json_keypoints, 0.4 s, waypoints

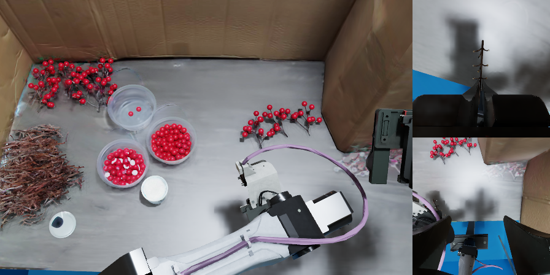R 271 -278 348, 59 -4 -81, -1 -100 4, 87. L 210 -112 99, 39 12 -91, 37 -93 4, 4. Camera 62 16 883, 41 -1 -91, 2 -100 2
{"right": {"points": [200.0, -273.1, 445.2, 271.3, -224.4, 346.1, 270.4, -331.3, 350.8]}, "left": {"points": [163.3, -125.8, 208.3, 214.7, -122.8, 99.3, 205.8, -100.7, 98.3]}}

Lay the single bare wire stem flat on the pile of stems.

{"right": {"points": [200.0, -273.3, 445.1, 271.3, -224.6, 346.1, 270.5, -331.5, 350.7]}, "left": {"points": [196.2, 30.4, 225.6, 245.9, 34.4, 116.0, 239.5, 53.3, 115.6]}}
